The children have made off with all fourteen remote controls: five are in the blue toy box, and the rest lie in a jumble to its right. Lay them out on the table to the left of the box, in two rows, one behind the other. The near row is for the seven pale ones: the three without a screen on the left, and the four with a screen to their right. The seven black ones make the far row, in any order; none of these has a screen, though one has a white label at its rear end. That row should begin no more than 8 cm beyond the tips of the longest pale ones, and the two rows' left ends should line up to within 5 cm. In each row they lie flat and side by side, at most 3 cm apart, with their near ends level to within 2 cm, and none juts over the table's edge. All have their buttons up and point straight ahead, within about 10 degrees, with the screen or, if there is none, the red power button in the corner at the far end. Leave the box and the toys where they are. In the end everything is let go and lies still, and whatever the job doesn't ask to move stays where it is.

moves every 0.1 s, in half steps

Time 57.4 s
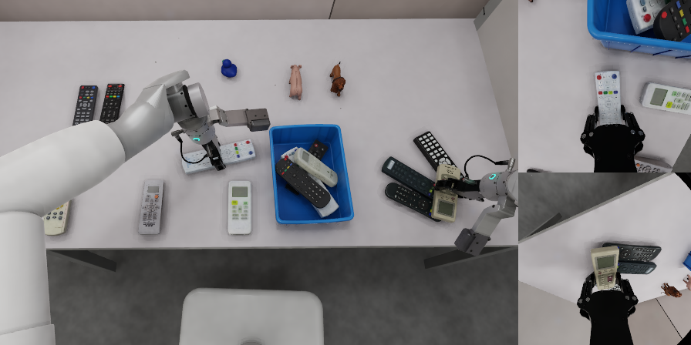C569 R625706319496596528405488529050e631607229 L486710341518598507526502404049e431608280

R500484498 L500478502
R500464498 L500456500
R482440509 L477438492500486500490e455472487
R463430518 L456432485500474502490e433470477
R420438532504502503490 L416448471498456502490
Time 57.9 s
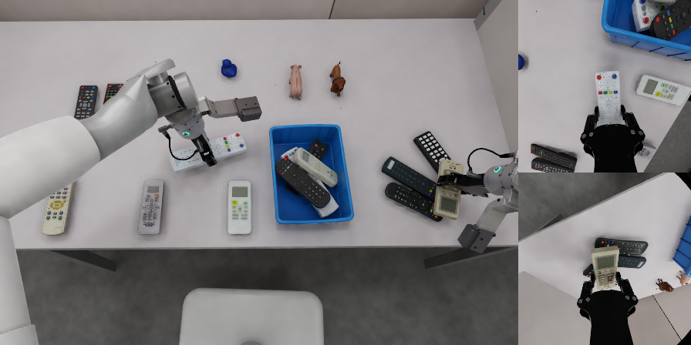C569 R620696319497596527405488530050e631606227 L478699339515598509540502408049e421604276

R389452539504506503490 L389464456498442500490
R368460542 L367478447496436501490
R368464540502502502490 L373480444498438500490
R368466540502502502490e482508562 L375486444500438500490
R368468540502502500490e477514569 L371490445500438498490e415498408
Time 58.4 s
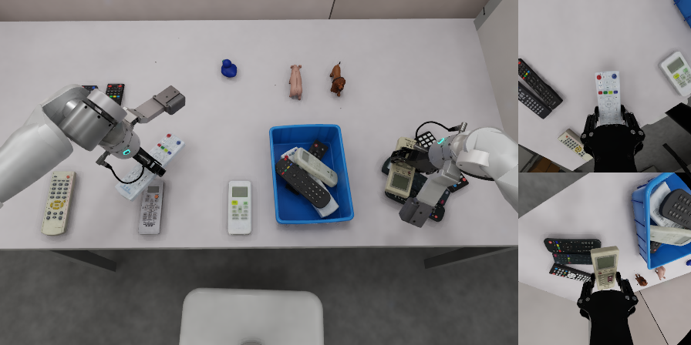C569 R589687329498596528407487536050e628605240 L446694327508599514583501445049e393608256

R365474535502504502490 L369496445500436498490e428486404
R367476536 L362498450502436500490
R367476538502502502490 L380508453502442500490
R368478540502504502490 L395514459504448499490
R370480540502504502490 L428520470502462498490
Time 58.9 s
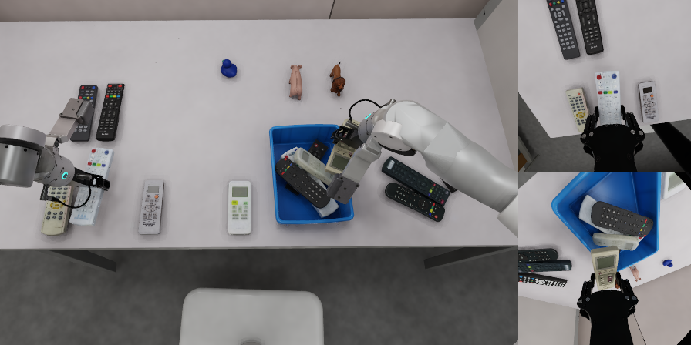C569 R556683338498596528410486540050e615606261 L415696316500598518600501493049e380608235

R370482540502504502490 L451524478502474498490
R368490538502504502490 L480516489500488498490
R367494538502504502490 L491508493
R369504536502504502490
R370508538502504502490
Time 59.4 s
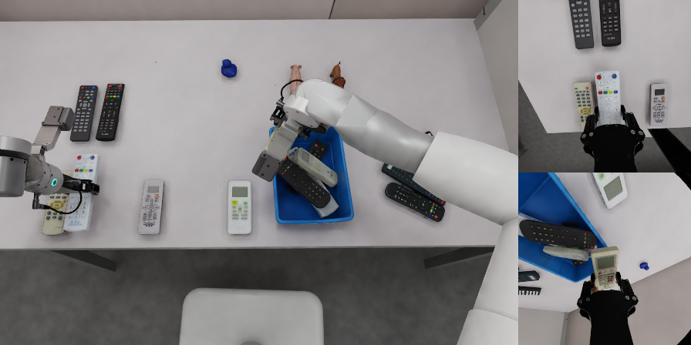C569 R527682347498595530411484544050e595607279 L410698314499598519600501502049e378609231

R373524535500506502490
R377534535500506502490
R399550527500504502490e387522525
R417558523500504502490e401526513
R455556517
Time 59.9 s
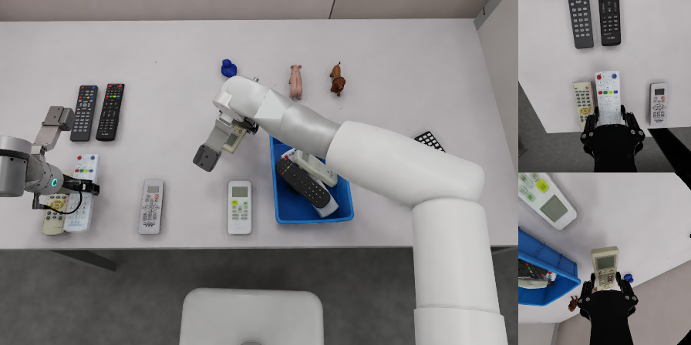C569 R498693354498595530414483548050e566614287 L411698314499598518600501502049e378609231

R470550508500504500490
R489526504
R496508501
hold
hold
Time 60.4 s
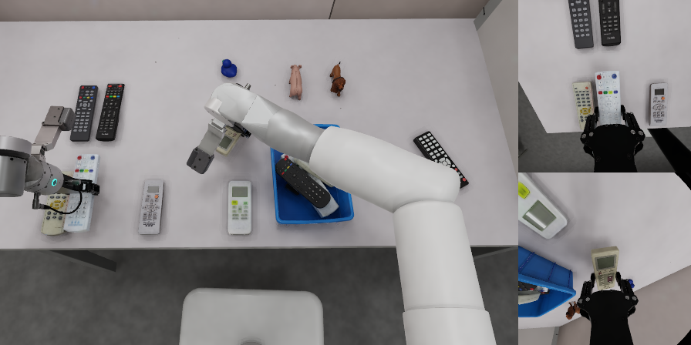C569 R496698355498595530415483549050e561618287 L411698314499598519600501502049e379609231

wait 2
R499514496 L500518500502500502490
R499532494498498500490 L500534502504500503490
R499546492 L500548498
R501548496 L501552496502500502490
R503540496 L499542496
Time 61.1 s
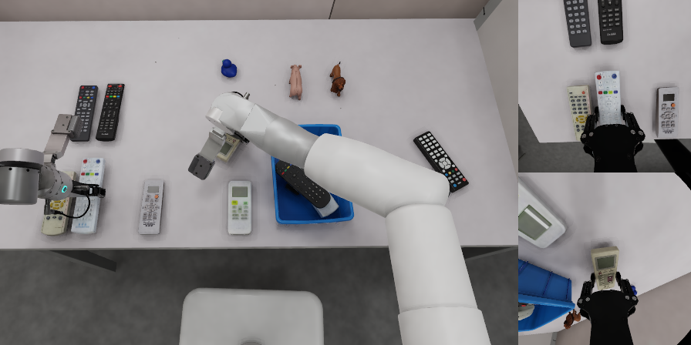C569 R496706355498596529414483548050e559621286 L411707314498598521600502501049e379610233

R503530496 L499530496
R500514498498500500514 L498516500500500500514
R500506498498500500514 L498506500500500500509
R500502500500500500512 L498502500500500500507
hold
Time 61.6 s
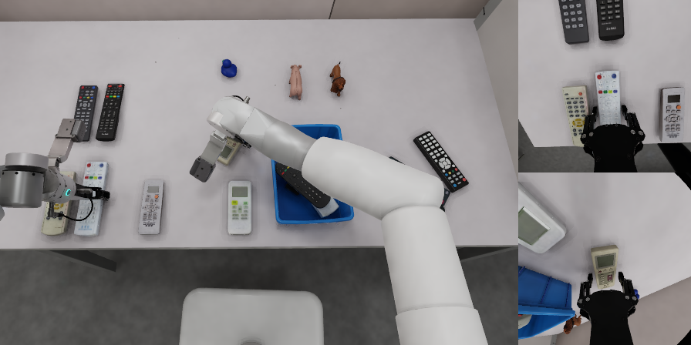C569 R496709354498596529414484548063e559622286 L411710314498598521600502501058e379611234

R500474498 L496478499
R500448498 L498454500
R503408505502502502500 L526434516502504500512
R508388503502504502500 L552430528502510498512
R559404499502528512500 L592442547504518499508
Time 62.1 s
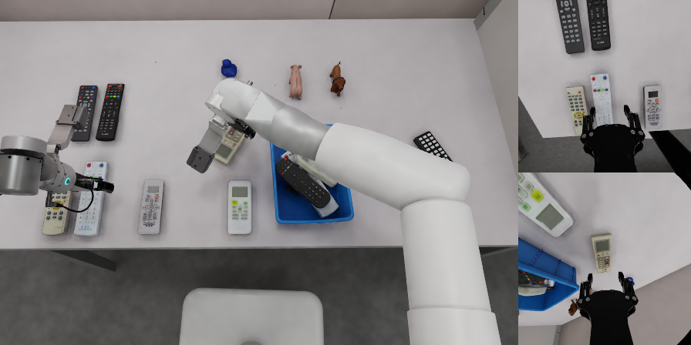C569 R497694354499596528415484550063e563615287 L416699316499598520600501499068e380609234

R607432490501550520500 L612458560504520499500
R642462486499558522500 L624466564504522499500
R636472483498558524500 L619468565504522501500e557496588
R639482481498558526500 L622472562502522500500e563500587
R639486479498558526500 L626478560502522498500
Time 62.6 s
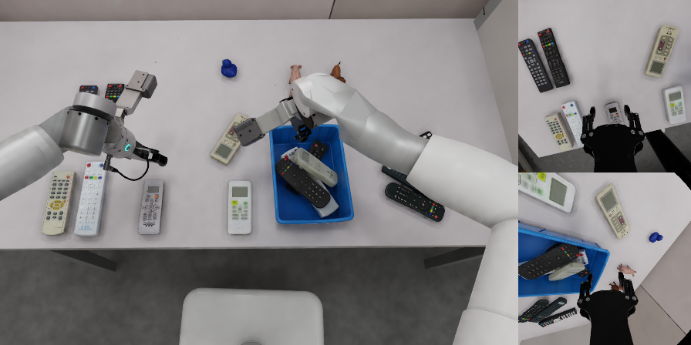C569 R532683350493595530460470586063e596613277 L449690332505597522597501478069e395605258

R641492480496558524500e600504431 L624480562504522499500
R641494482496558524500e588506427 L624482560502522498500
R640496484496558524500 L622486560502522500500
R643498482496558526500 L624490564504522499500
R645500482494558525500 L613498556504518499500
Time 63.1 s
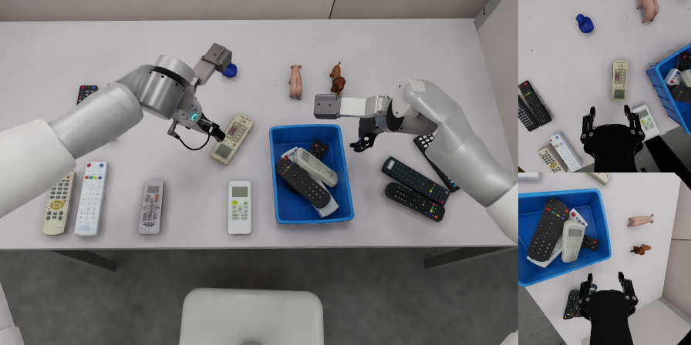C569 R568682345488594531516471594063e617615258 L481686348510597524591501459069e417606275

R646502485494560523500 L598506548502516498500
R646504486494560523500 L569514535502512500500
R646508483494560523500 L547518524502506500500
R648512483494560523500e525514445 L520514511
R648516483492560525500e517514456 L508506503
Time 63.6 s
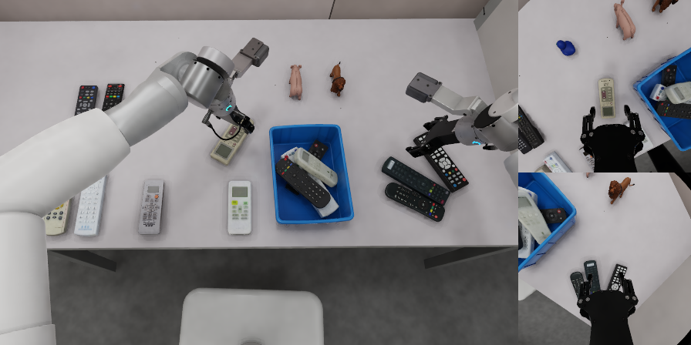C569 R603684341483593533566486573063e626617243 L494689354512596524588501452069e432609280

R634522485492554523500 Le508482501
R624522487493550519500 Le508478501
R588522492494536515500 L493496505
R564522494496526510500 L495498503
R527512498499512506500
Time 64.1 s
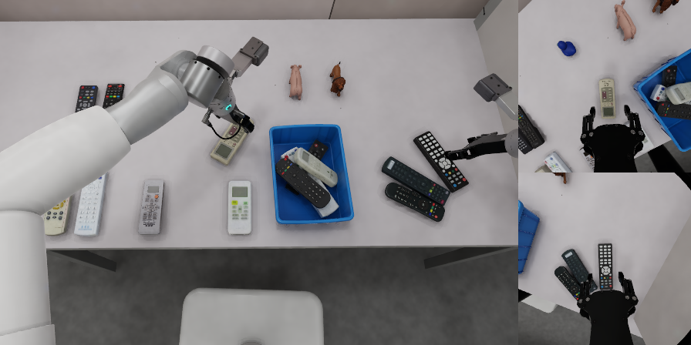C569 R626689339481592534588500548063e627618240 L494689354512596525588501452069e433607280

R510504500
hold
hold
hold
hold
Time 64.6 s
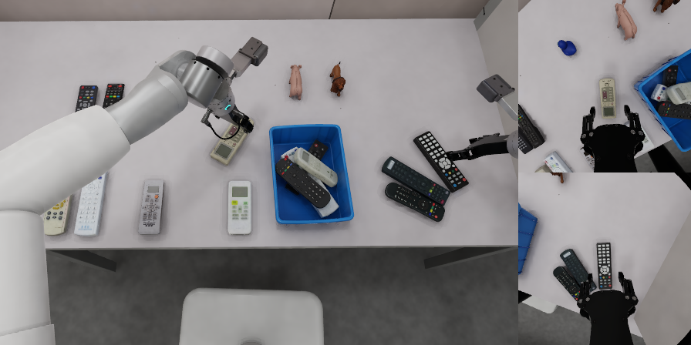C569 R627689339481592534588500547063e627619240 L494689354512596525588501452069e433607280

hold
R500520502 L500518500
R498540502498502500500 L498538500498502498500
R498562500 L494564497
R498574502 L492576499
R498574500 L496574497
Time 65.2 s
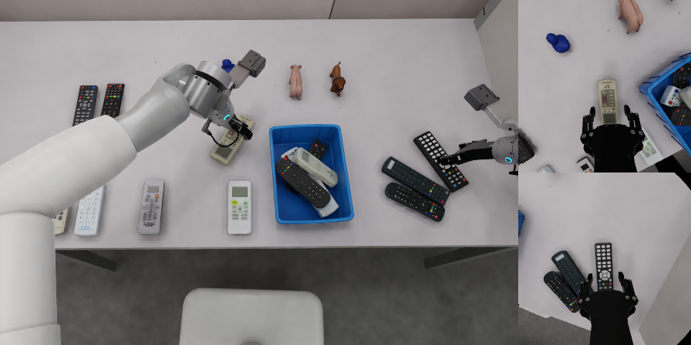C569 R626701341481592534588500547063e626623243 L494700355514596524587500451069e434612280

R496568499 L498566498
R498550502 L498550500
R500538500 L498538500
R502518500498500500460 L498518500500498500460e508498501
R501508496498500500460 L498508500500500500460e504492501
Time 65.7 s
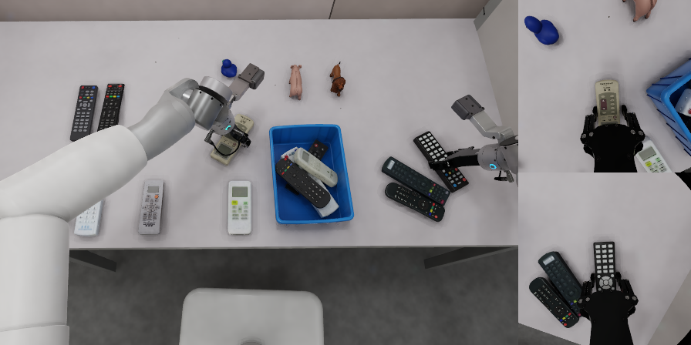C569 R626711341481592534589501547051e623627245 L494710355514596524588499452057e437616281

R500502498500500500460 L496500501500500500460
R500500498500500500460 L498500502500500500460
R502502498500502500460 L498500502500500500460
R502502498500502500460 L498500502500500500460
R500480498 L498480500
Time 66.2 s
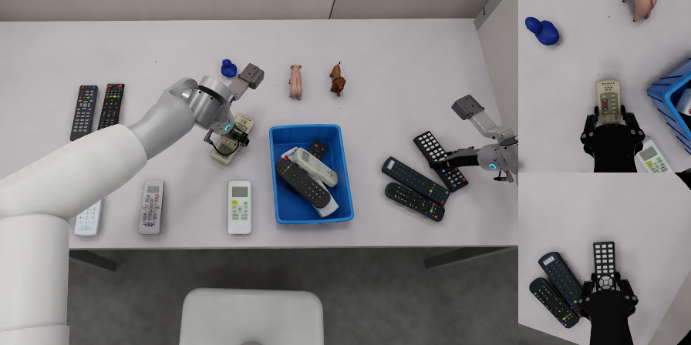C569 R625710341481592533589501546048e624626245 L493709355514596523587499451050e437615281

R500458498 L498460500
R501420504 L493460491499520506490
R499396508 L487472480498540510490
R470396511502492498490 L479480466498554514490e498446498
R439408513502486498490 L472480461496560515490e499440496
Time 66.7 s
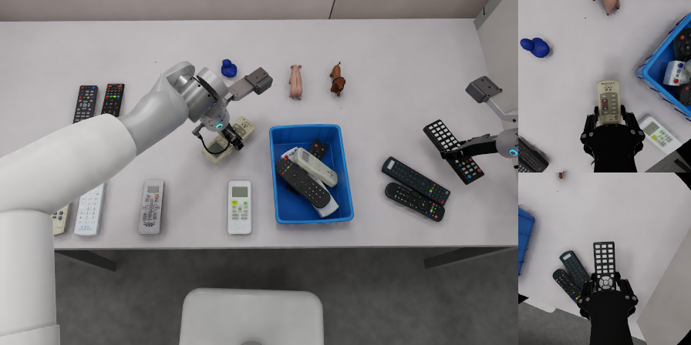C569 R622691340481593532587501549048e626620243 L491702349514598518568504427050e435607280

R399436512500478498490 L468480461496564515490
R377460511498474498490 L470482461496564514490
R359474510498470498490e483514534 L470484459496564512490
R359476510498470498490e477516541 L470486459494564509490e483476493
R356478512500470500490 L470486459494564509490e475490492
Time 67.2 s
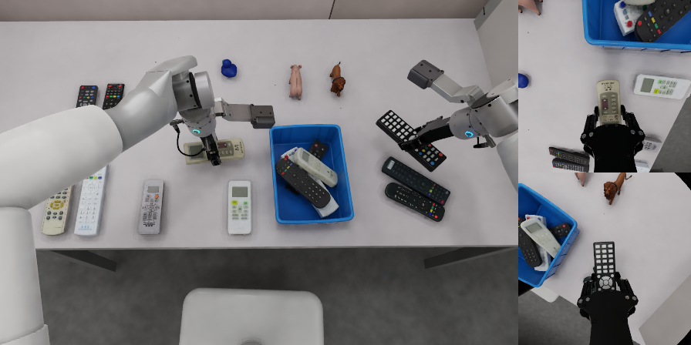C569 R595683342478594525576500565048e623620249 L484699340510599508520506402050e434596279

R358478512500470500490 L476488458493564505490
R361482509498470500490 L479486456491566503490
R363482509500470500490 L470488457491564503490
R361486510500470500490 L468490459491564503490e465504492
R361488509500470500490 L468492457492564501490e463512492
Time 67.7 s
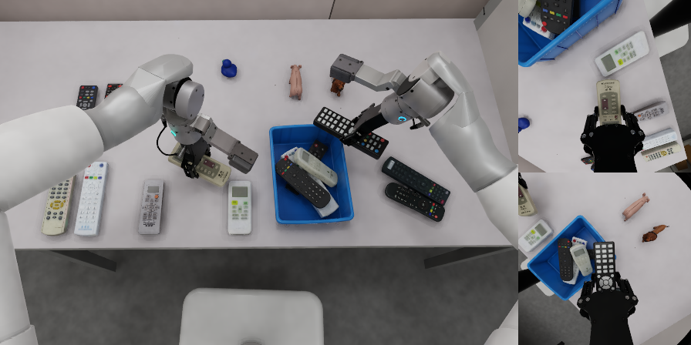C569 R560680344472594518556501583048e613621263 L476696329506600496460499408050e429594277

R361492509500470500490 L479494454491562494490
R365494509500470502490 L475494454490564496490
R363500509500470502490 L470494457490564496490
R365504511500472502490 L470498457490564496490
R363512509502472502490 L470502457489564494490e475510494
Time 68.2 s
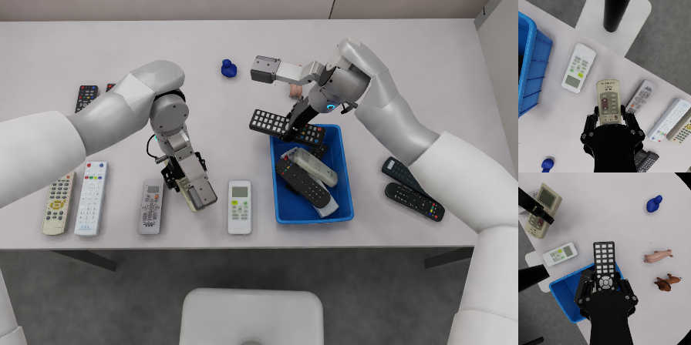C569 R522680346467594508530502595048e593621278 L469695316504598483412495452051e423594275

R367518509502472502490 L471504455489564492490e475512494
R422512504500484502490 L478510460489556490490
R477502503 L483514465489550490490
R503498505e502480502 L488516476491538493490
Re501478504 L493516483493526493490
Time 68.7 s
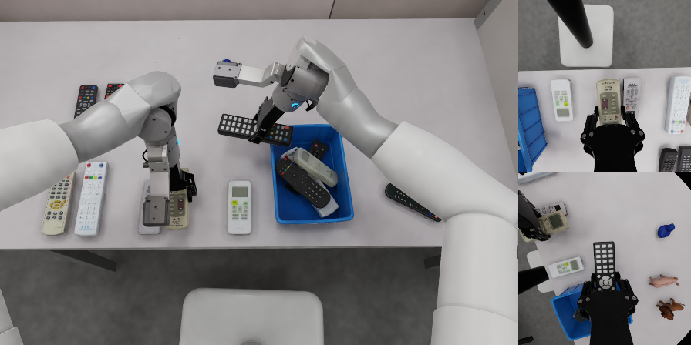C569 R508683346465594505520503598048e582620283 L463697308501596473400500496051e420597275

R505496507 L499508494497512495490
hold
hold
hold
hold
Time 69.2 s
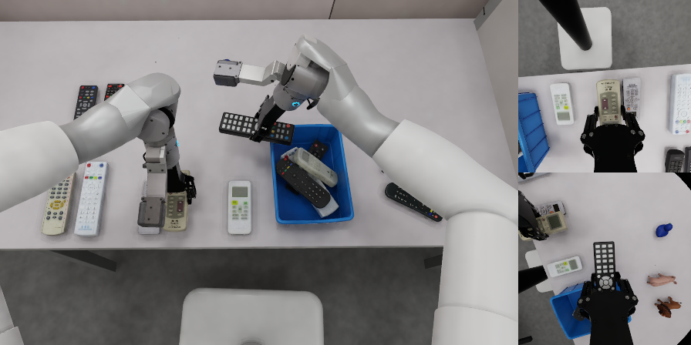C569 R508682346465594505520502598048e582619283 L463698308501596472400501499051e419598275

hold
hold
hold
hold
L502518500502500502490
L502534502501500504490
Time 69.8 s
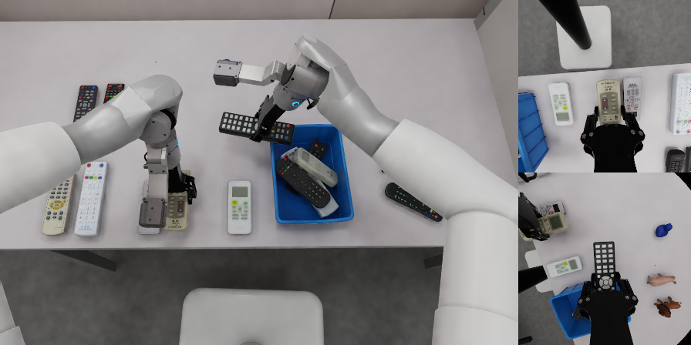C569 R508682346465594505520502598048e582619283 L463700308500596473400500499051e420599275

L502546500
L502548500502500502490
L500540498
L502528498
Re500486502 L500514502500498500514
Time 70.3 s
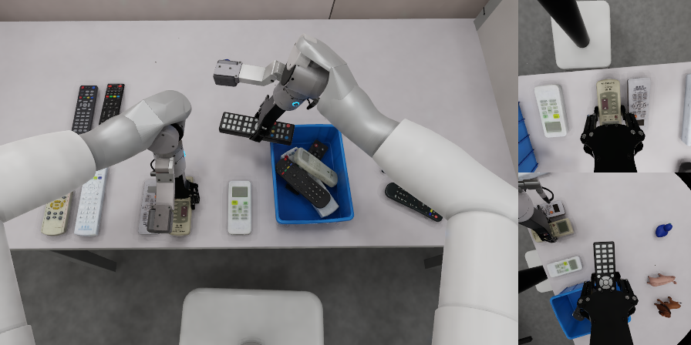C569 R508682346465594505520503598048e582619283 L464709308499596473400499499051e422604277

Re500484502 L500506502500500500509
R504500503 L500500502500500500507
hold
R480500499500496500490 L500480500
R464498500500492502490 L500458500
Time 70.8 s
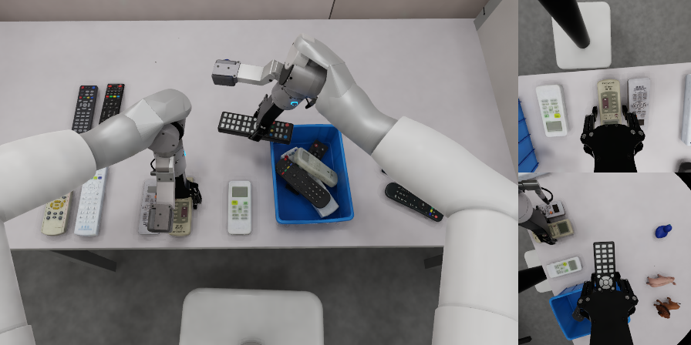C569 R506682347465594505519502598048e580618284 L464707308499596473400499499059e421602276

R433516500500484502490 L499430504521500497507
R417536503502480502490 L499414506539500494507
R415560499500478502490 L504406501544500491505
R427574501499480504490 L504408499542500490500
R453568501500486502490 L505446497533500493500
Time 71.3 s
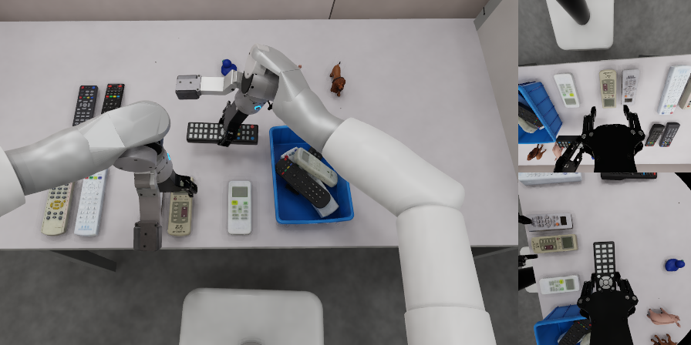C569 R488694348462592499501501600048e563622286 L463688309504600505400504498065e406590265

R476554498500490502490 L504480499525502494500
R492546501 L503500494511502496500e478512484
R498546500 L499500496
R498546500
R500546500
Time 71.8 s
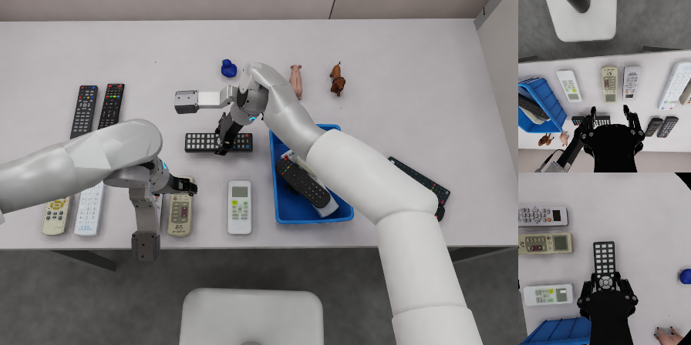C569 R486705347461592498498501600048e557627285 L464687309506599513400506499065e401590261

R500538500
R500528500
R498514502500500500514
R498506502500500500514
R498500502502500500512
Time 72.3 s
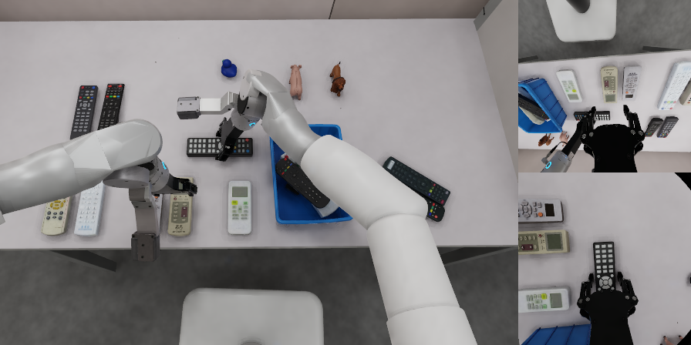C569 R486710347461592497498502600058e555630284 L464687308506599513400506499065e401590261

hold
R500476502
R500450502
R497414504502500500495 L505494509498488498500
R496390501502500500495 L509488518497478493500
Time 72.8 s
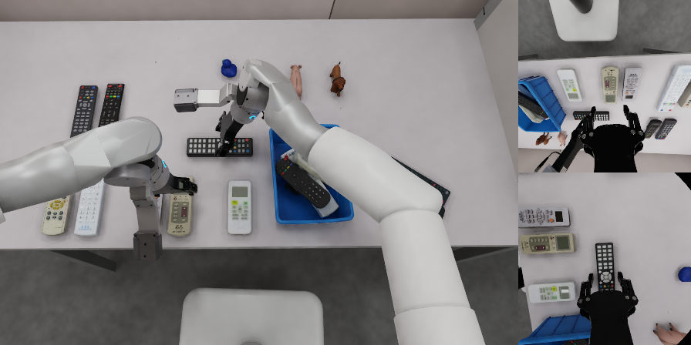C569 R486702347462592498499502600059e558626285 L464686308506599512400507496065e401590261

R551414498497506491500 L518484539496462489500
R605448490492514485500 L524486550492448485500
R638476487491520478500 L529488561491440482500
R634480483491518478500 L528490565487436482500
R634482483491516478500 L530492567485436481500
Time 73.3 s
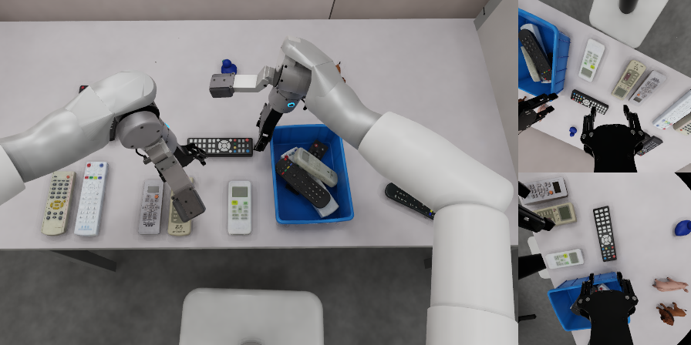C569 R514688344476597494513509599056e577614285 L472683322517598507418518446065e407592266

R636484483491518478500 L530496567484436483500
R636486483494518477500 L530500567484436485500
R636488483496518477500 L530504567482436485500
R638490483496518477500e552450476 L530508565480434485500
R638492483494520477500e544448475 L531512564478434484500
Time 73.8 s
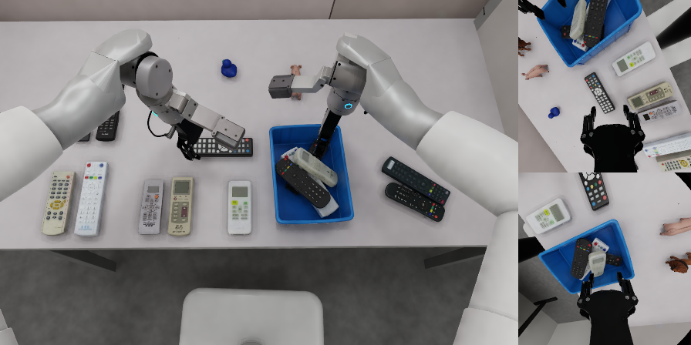C569 R544686339492599490529511595056e592606280 L479683337527596504459515410065e416598273

R642492486496520475500 L528520555478442486500
R640494484498520475500 L522526550480448489500
R639500481498518475500 L515526533483462493500
R637502479497518477500 L511524520489472494500
R622508481497518479500e521476481 L507514509494486497500
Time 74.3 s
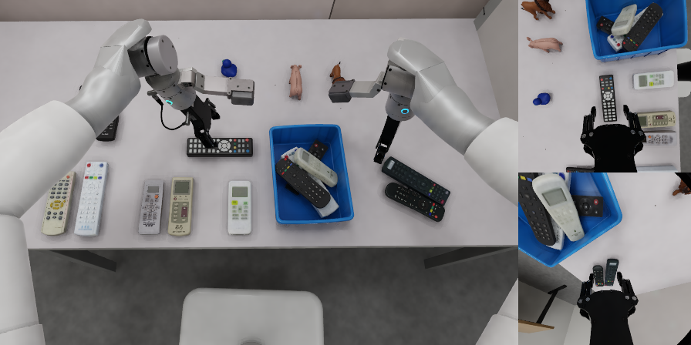C569 R583686335513598487549505587056e602599273 L484688347535594501500501400065e426607278

R610514485499516482500e512478488 L501506504e510492502
R582516493501510484500 Le508486501
R558518491500508490500 L495498505
R527512494499504494500 L497498504
R511506496
